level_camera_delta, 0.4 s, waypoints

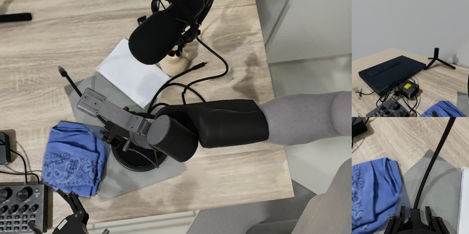R -149 964 238, -55 79 28, 46 0 89, 36. L -239 842 40, -73 28 62, 65 0 76, 70. Camera 982, 0 97 26, 100 0 0

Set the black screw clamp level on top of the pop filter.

R523457486499500500508
